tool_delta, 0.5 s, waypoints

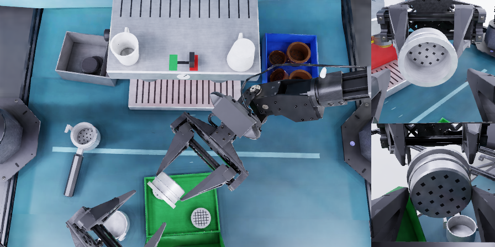R -25 562 54, -72 2 -69, -69 1 72, 53. L -72 552 6, 71 2 71, 71 -1 -71, 66. Camera 801, -1 96 27, 100 1 0

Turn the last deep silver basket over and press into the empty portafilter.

R500500500500500500459 L495499527503498500501
